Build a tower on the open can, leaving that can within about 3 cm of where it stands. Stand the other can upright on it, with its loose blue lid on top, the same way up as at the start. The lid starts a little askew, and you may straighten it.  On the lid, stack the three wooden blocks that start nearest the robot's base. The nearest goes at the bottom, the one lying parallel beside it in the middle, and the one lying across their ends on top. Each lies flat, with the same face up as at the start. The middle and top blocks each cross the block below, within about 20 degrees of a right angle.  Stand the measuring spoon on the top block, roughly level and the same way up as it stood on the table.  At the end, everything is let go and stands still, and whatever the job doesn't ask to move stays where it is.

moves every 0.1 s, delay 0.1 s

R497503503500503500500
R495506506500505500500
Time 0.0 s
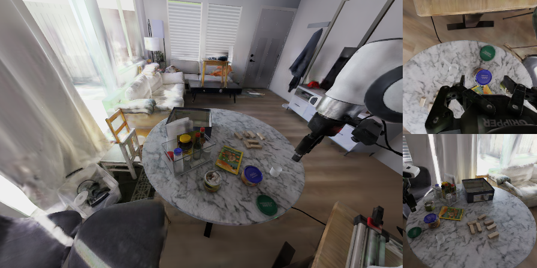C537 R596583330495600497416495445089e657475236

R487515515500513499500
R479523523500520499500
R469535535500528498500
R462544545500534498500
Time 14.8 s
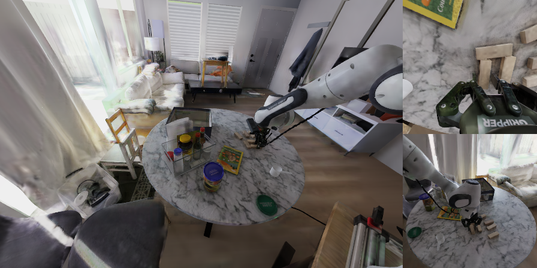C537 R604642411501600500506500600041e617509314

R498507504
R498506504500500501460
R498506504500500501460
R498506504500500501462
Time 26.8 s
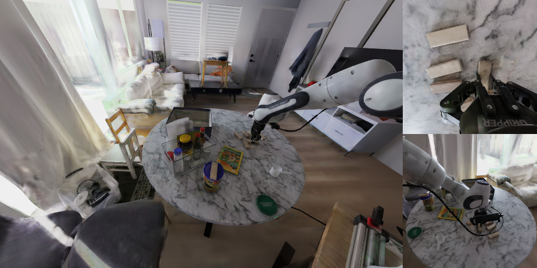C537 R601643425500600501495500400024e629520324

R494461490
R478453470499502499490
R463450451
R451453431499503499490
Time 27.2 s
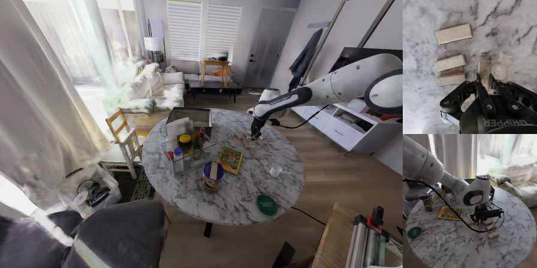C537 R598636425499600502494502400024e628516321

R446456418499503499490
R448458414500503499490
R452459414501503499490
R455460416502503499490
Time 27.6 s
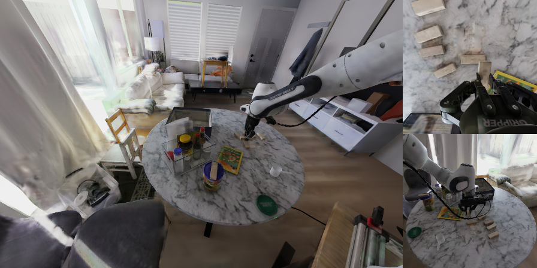C537 R579625408499600502493502400024e623503311

R457460418503503498490
R458461420503503498490
R458461422503503498490
R458461424504503498490
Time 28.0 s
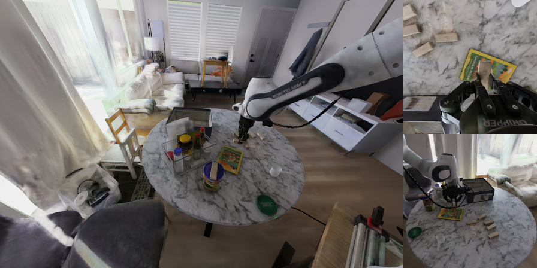C537 R561614387499600503490503401024e619492298

R459461425504503498490
R459464425503503498490
R459467425503503497490
R459473425503503497490
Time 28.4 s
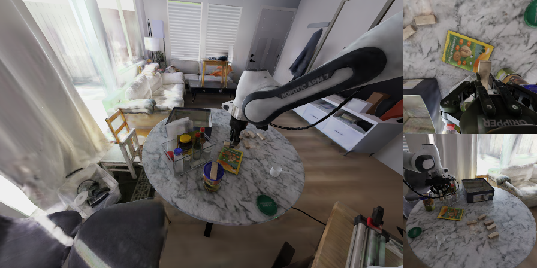C537 R542604367498600506488505401024e618485287

R458479426503503497490
R462486432503503497490
R466491438503503496490
R478504454502503496490
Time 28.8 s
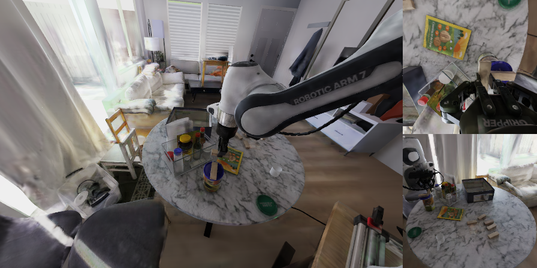C537 R525599345499600508486507401024e615483279

R488514468502502497490
R498520484501502497490
R504523495501501498490
R505518500
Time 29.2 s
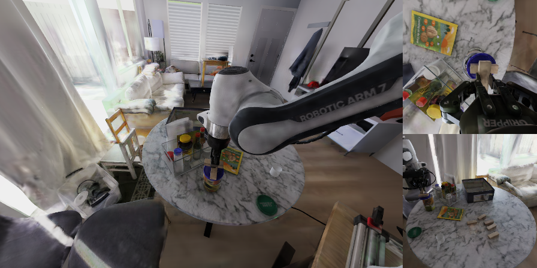C537 R519602335501600508484508402024e612483277

R504511501
R505505501
R505501501
R505500501
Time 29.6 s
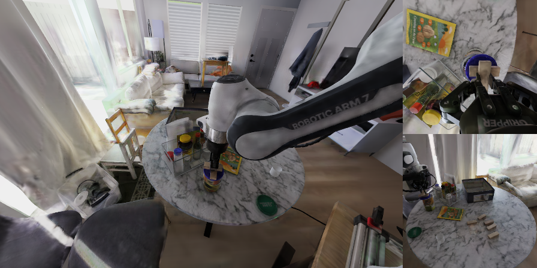C537 R519605335501600507484507402024e611485279

R505500501
R505500500
R505500499
R504499499
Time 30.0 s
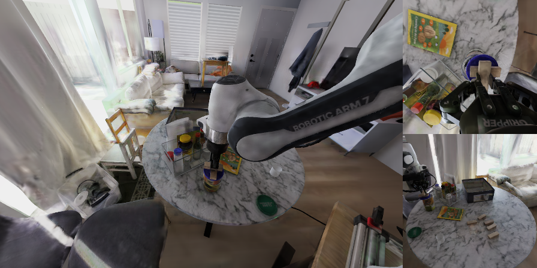C537 R519606335501600509484509402024e611485279

R503497499
R502496499
R502496499
R501497499
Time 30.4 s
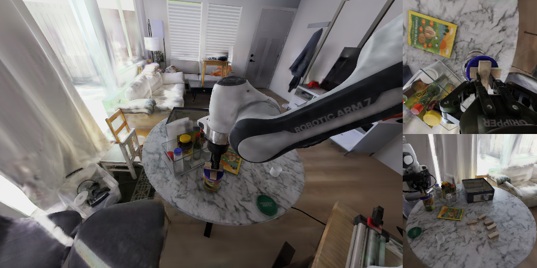C537 R520606335501600509484509402024e611484278

hold
hold
hold
hold
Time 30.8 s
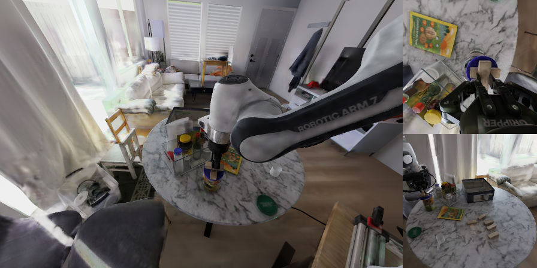C537 R520605335501600509484510402024e612484278

R499504500
R498507500
R498507500500500499522
R497507501500500500522
R496506501500500500522
R496506501500500500515
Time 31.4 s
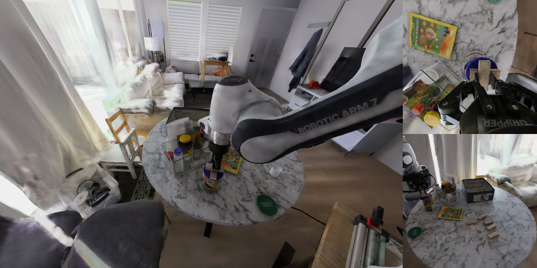C537 R521606335502600509484510402035e612484278

R496500501500500500506
R496495501
R496481501
R496466502
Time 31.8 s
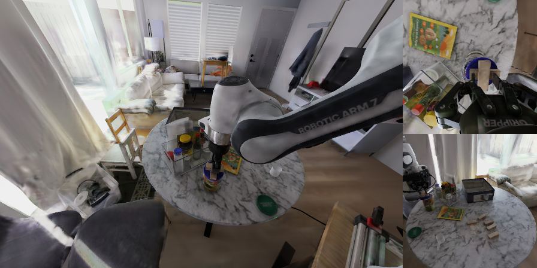C537 R521605335502600510484510402046e612484278

R508459515499506500500
R522457526498511500500
R538474542497519501500
R549491554496524501500
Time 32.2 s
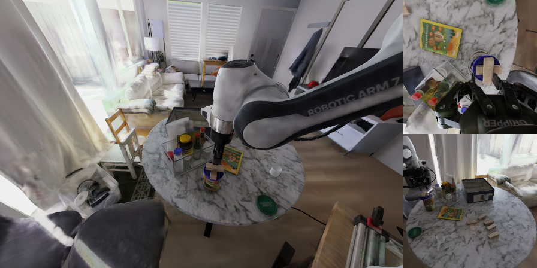C537 R523596340501599511478511403046e615482276

R554509559495527501500
R555520558495528501500
R551527556495528502500
R547532556495528503500
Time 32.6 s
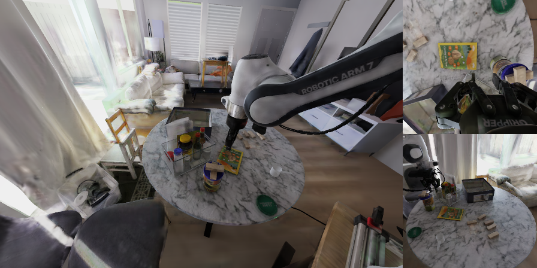C537 R541596359504599510453510412046e619481279

R543534558496528504500
R542535561496528504500
R540534564497528504500
R539534566497528504500
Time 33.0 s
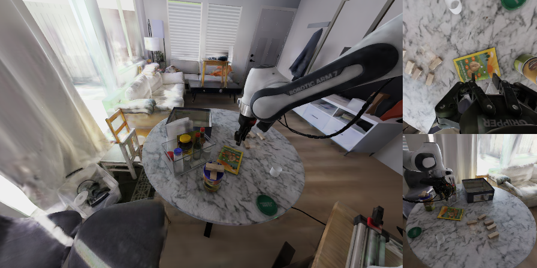C537 R559604376505600506430508429046e620485286

R538535567497528504500
R538535568497528504500
R539536569497528504500
R539536570497528504500
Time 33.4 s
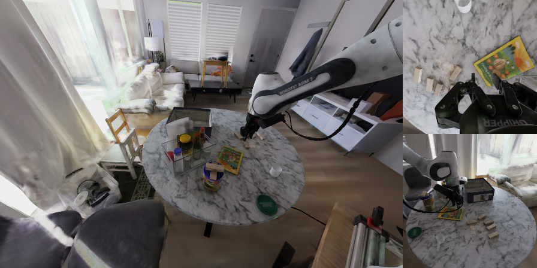C537 R575612394504600504412505452046e620491297

R535543565497528504500
R530550560497528504500
R516555542496524503500
R504558528497520503500
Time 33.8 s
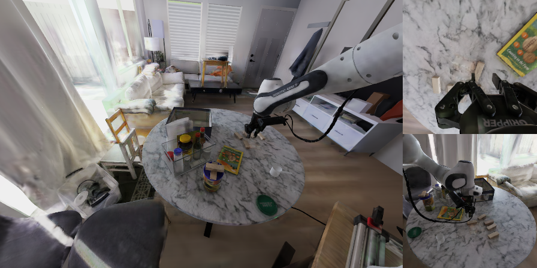C537 R590622411503600503402503479046e620501308

R493549516497512503500
R489538511498507503500
R489523509499503503500
R490512507499502503500
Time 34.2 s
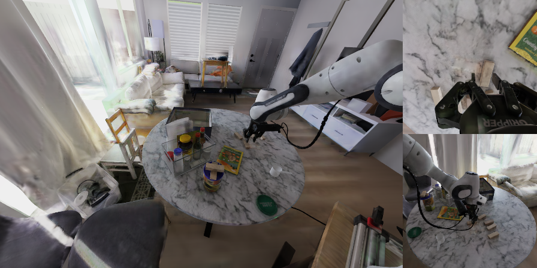C537 R592635414503600501400503491046e618509315

R491506506499501503500
R491505504499501503500
R492506503499501503500
R492507502498501503500
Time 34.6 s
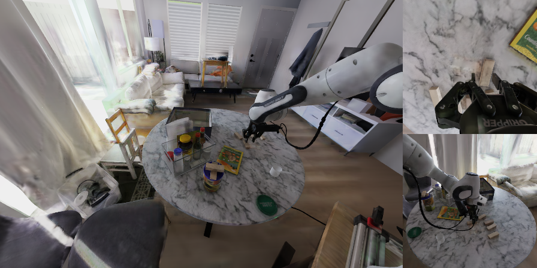C537 R591636415502600501400502492046e618511315

R493507502
R495506502
R498504501
hold
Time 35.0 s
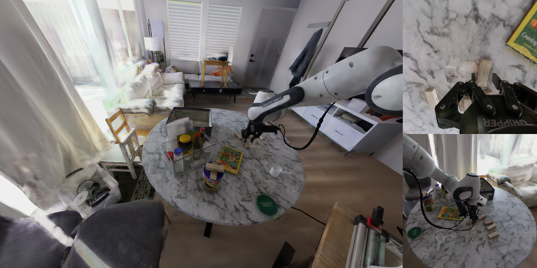C537 R589638416500600501400500493046e618512316

R502499499
R502497499
R501497498
R500498498
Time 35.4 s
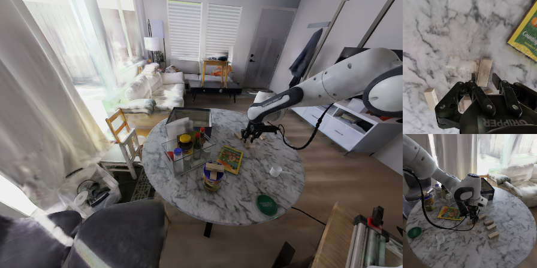C537 R589638417500600500400500493046e618513317

R500499498
R500499498
R501499498
R501499498
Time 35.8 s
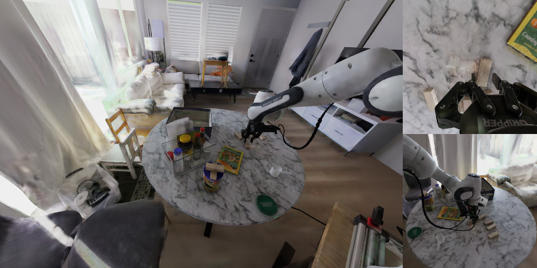C537 R589638416500600499400500493046e618513317

R501499498
R499501498500503499500
R498502499500506499500
R497504499500509499500
R496506499501512499500
R496510501501510499500
R497514502501507498500
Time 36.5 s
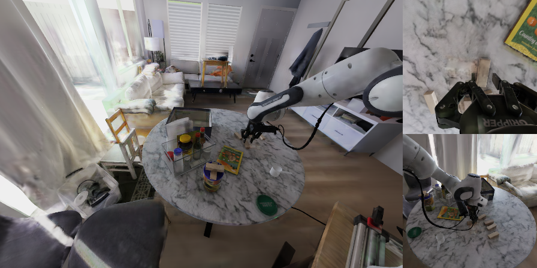C537 R588638416499600499400499498046e618514317

R499518502501505498500
R500519503502504498500
R499515505502503498500
R499511506503503499500
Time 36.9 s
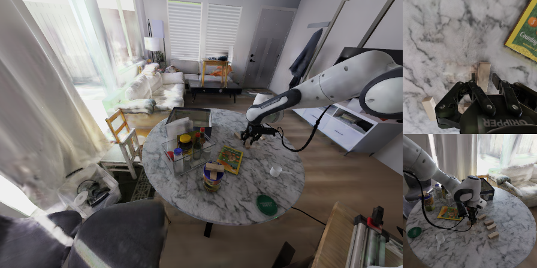C537 R588642414499600497400499500046e617515318

R498507508503503499500
R498504508503503499500
R498504508503503499460
R498504508503503499460
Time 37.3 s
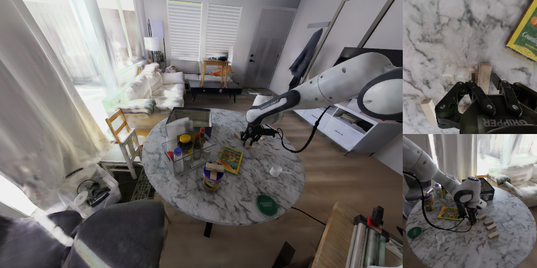C537 R588643414499600497400499501044e617515318

R498505507503503499460
R499504505502502499466
R500498503501501499475
R500494501500500499476
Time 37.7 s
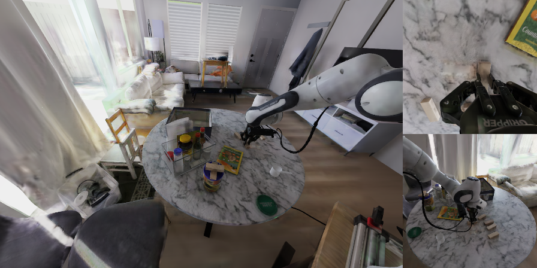C537 R588643416499600499400499503024e616516318

R499480498500500499476
R497467495
R486456478500501500490
R476448461
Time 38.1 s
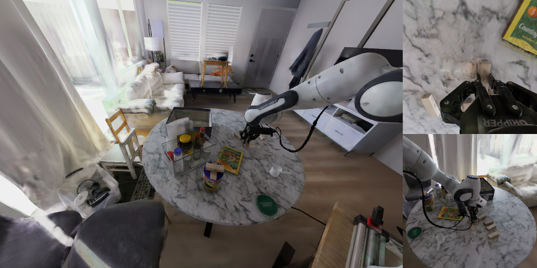C537 R586640418500600502400500504024e615515317

R467445441499502499490
R463446427
R463448420499502498490
R466449418500502497490
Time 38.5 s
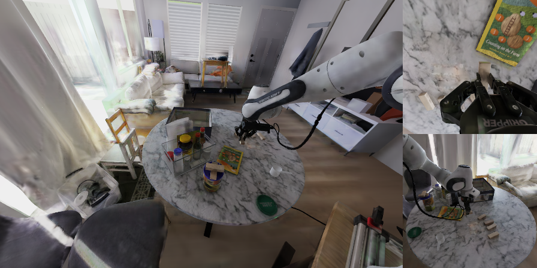C537 R572628408498600503400498506024e613505308

R469451419500502497490
R471451421501502497490
R471452423501502498490
R472452424501502498490
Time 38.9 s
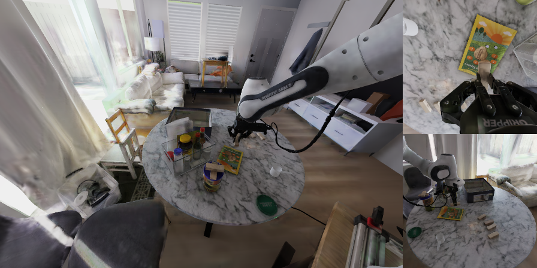C537 R556615389499600504400498509024e611494295

R472453424501502497490
R472454425501502497490
R470459424501502497490
R469463424501502497490
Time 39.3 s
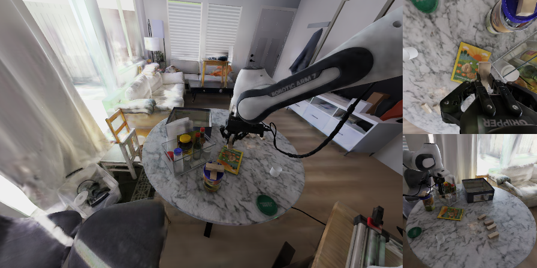C537 R541603370499600506401498512024e612486284

R469472425501502497490
R468479426502502497490
R473487434502502497490
R477492441502501496490
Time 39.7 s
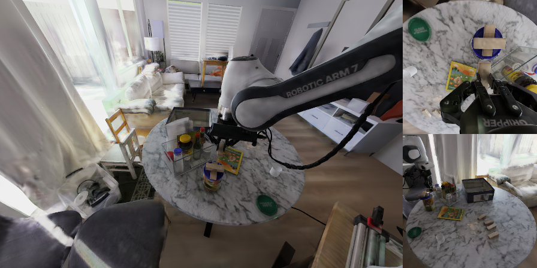C537 R526596349499600508401497515024e612483276

R489504457502501496490
R498513471501500496490
R507517485501500497490
R510518495501499497490
